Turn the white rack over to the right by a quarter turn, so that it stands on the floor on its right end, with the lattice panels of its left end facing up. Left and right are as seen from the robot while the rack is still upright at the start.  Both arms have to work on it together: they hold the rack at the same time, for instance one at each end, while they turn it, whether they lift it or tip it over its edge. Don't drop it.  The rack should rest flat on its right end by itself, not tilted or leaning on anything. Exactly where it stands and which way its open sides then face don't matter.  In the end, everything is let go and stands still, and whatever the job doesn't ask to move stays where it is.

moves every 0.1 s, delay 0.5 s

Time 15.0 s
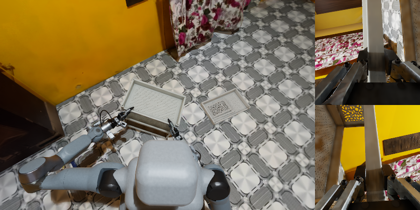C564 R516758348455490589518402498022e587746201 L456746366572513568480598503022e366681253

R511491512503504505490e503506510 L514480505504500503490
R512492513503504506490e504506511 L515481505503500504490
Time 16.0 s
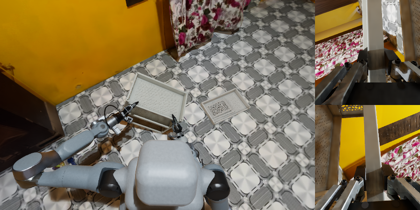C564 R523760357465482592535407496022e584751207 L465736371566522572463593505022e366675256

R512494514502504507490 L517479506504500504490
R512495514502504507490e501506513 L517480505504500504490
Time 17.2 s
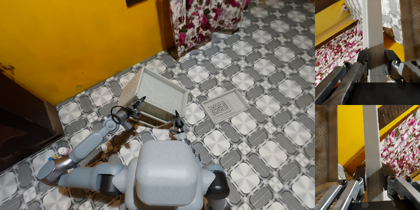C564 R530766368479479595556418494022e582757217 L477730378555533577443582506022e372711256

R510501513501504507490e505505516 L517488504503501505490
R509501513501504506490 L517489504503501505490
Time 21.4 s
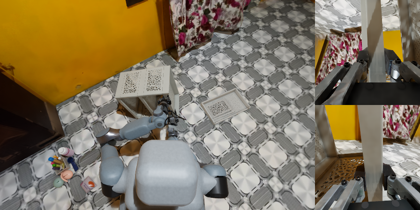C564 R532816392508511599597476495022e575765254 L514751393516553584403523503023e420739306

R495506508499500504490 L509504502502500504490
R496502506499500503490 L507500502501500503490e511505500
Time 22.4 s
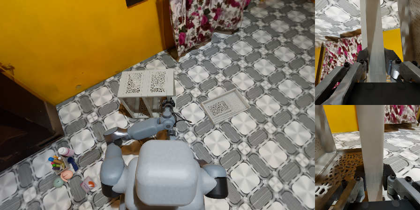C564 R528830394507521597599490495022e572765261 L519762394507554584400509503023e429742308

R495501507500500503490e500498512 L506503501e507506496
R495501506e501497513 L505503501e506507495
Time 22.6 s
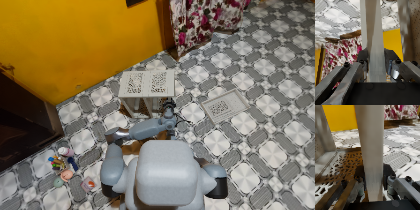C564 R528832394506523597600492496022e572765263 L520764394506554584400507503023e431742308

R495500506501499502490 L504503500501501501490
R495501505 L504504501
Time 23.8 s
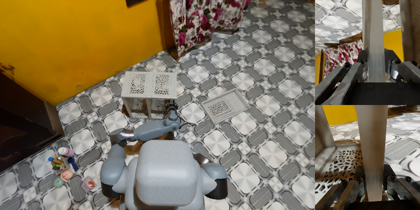C564 R525842395504528596600500496022e569764270 L524773395503554584400500504022e436746306

R499502502500500500490e500498508 L497505502
R499503501e501498508 L497506502
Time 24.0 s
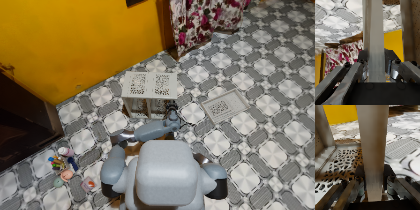C564 R524843395504529596600500496022e569764270 L525774394503554584400500504022e437746305

R499504500 L497507501499500500490
R499504498 L497508501
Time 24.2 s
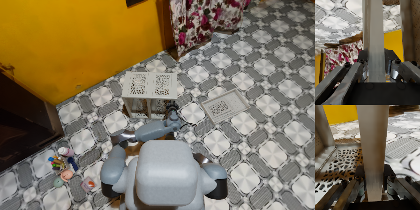C564 R525843395504529596600500496022e568764271 L525774395503554584400500503022e437747305

R499504498 L497507501e500504495
R499503497 L497507501e500504495
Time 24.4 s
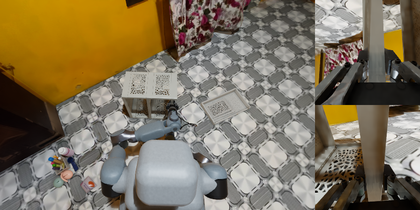C564 R525844396504529596600501496022e568764272 L525774395503553585400500503022e437747305

R499503497 L497507501
R499503497 L497506501
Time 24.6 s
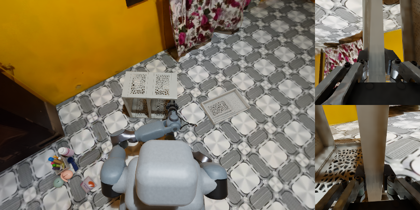C564 R525844396504528596600500496022e568764273 L525774395503553585400500503022e437747305

R499503497 L497506501
R499503497 L497506501
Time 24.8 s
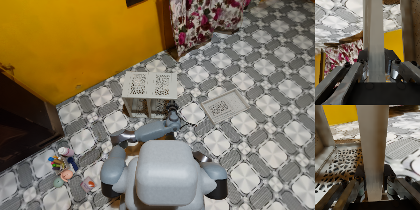C564 R525844396504528596600500496022e568764273 L525775395503553585400500504022e437747305

R499503497 L497506501
R499503497 L497506501
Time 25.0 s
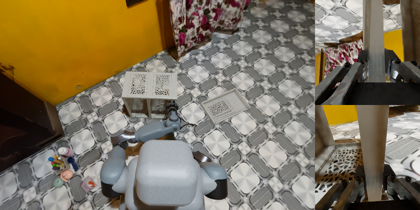C564 R525844396504528596600500496022e568764273 L525775395503553585400500504022e437748304

R499503497499500500528 L497506501498500500527
R499503497499500500528 L497506501498500500527
R499502498499500500524 L496504501499499501523
R500499501500500500508 L498501500500500500507
R500498501
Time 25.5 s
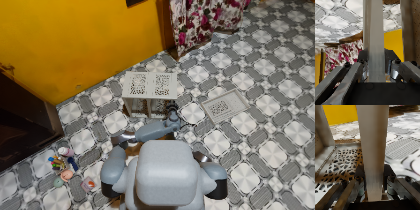C564 R525844396504528596600500496022e568764273 L525775395503553585400500504022e437748304

hold
hold
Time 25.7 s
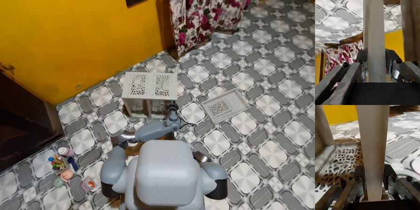C564 R524845395504529596600500496041e568764273 L524776395503554584400500504042e437748304

hold
R500499495499500500518 L500499495500501500518
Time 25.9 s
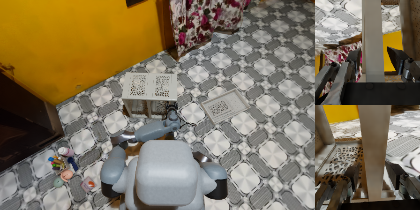C564 R524845395504529596600500496048e568764273 L524776395503554584400500503047e437748304

R500498490497500500518 L500498491500503500518
R499498486496500500512 L500497487500504501512
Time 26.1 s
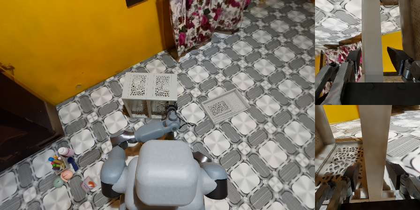C564 R524845395504529596600500496048e568764273 L524777395503554584400500504048e437748304

R498496485496500500500 L500497485500505500500
R497496485496500501500 L500497484500505500500
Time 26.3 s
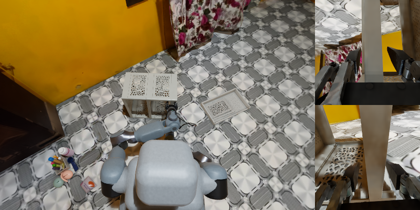C564 R524845395504529596600500496048e568764273 L524776395503554584400500504048e437748304

R498495485497500501500 L499497485500505500500
R499496485497500501500e516498495 L501497485499505500500e491505490
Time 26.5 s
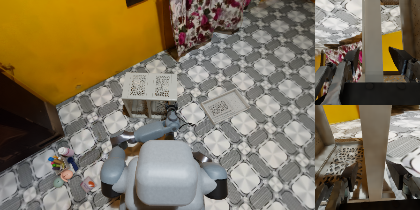C564 R524845394504531595600500496063e570764272 L524776394504554584400500505063e435748303

R499498489e513497499 L500498489499503500500e495506490
R497496492497499500500 L499497491500503500500
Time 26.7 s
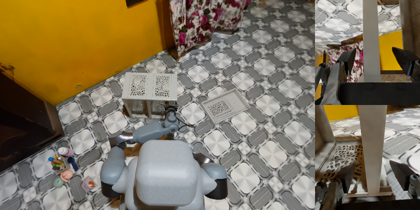C564 R524844391504534594600499496065e573764269 L524775391507554584400500508065e433748302

R498493493497499500500 L498496491500503500500
R499492492498500500500 L498496491500503500500
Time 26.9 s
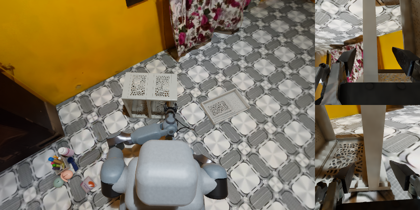C564 R524843388504536593600500495065e575764267 L523774388510554584401500511065e430748301

R499496491497500500500 L500497490500503500500
R498497492 L499498491500503500500e494504491
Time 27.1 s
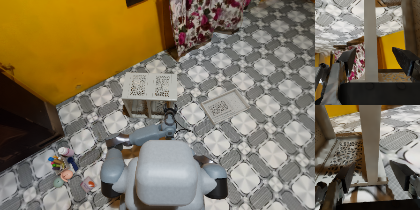C564 R524843385504538593600500495065e578763267 L523774386512555583401500514065e429748300

R500496494498500500500 L500499492500503500500e495504490
R500497493 L499499493500502500500
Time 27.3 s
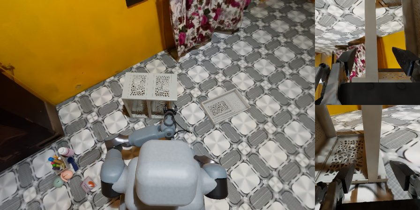C564 R524841385504540592600500496065e580763266 L522773385513554583401500516065e427749299

R500497494498500501500 L499498494500502500500
R500498494 L499498495
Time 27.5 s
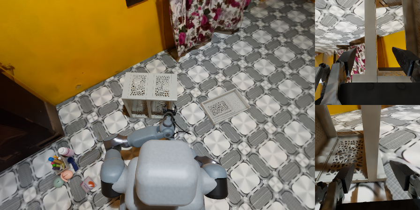C564 R524840383504542591600500496065e581763265 L522772383515554583402500517065e426749298

R501498496 L499498495500502500500
R501499497499500500500e506498503 L500499496
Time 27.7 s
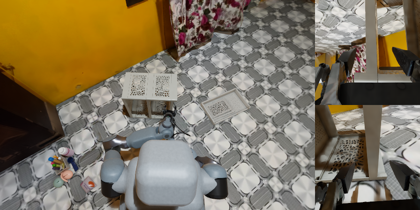C564 R524840382504543590600500496065e582763265 L522772381517554582402500520065e425749296

R501499497e507497504 L499499496500502500500
R499496498498499499500 L500499495
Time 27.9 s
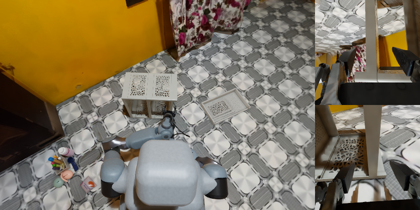C564 R523839380504544590600500496065e583762264 L522771380517554582402500521065e424749295

R499496497 L499499495500502501500
R500495498 L500499494
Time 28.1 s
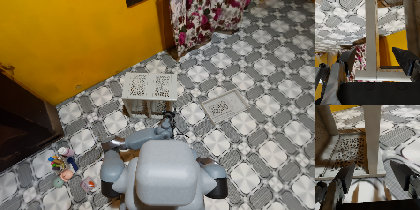C564 R523838380503544590600501496065e584762264 L522771379518554582402500522065e423749295

R500496497499500500500 L499499495499502500500
R500497495498500500500 L499499494
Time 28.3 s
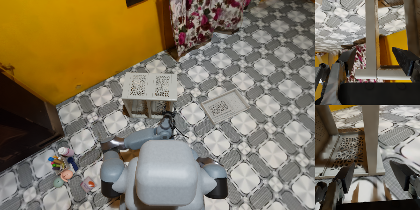C564 R524838379504545589600500495065e585762264 L522770379519554582403500523065e422749295

R500497495 L498498496500502500500
R501498496498500501500 L499498495
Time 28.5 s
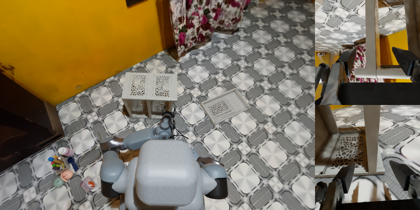C564 R523837378504546589600500496065e586761264 L522770378520554582403500524065e421749295

R501499498 L499499497
hold
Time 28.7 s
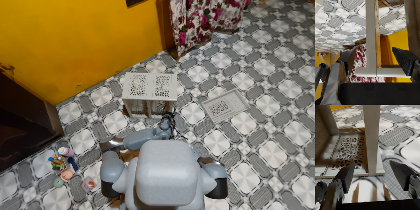C564 R523836378504546588600500496065e587761264 L522770377521555581403500525065e420748294

hold
hold
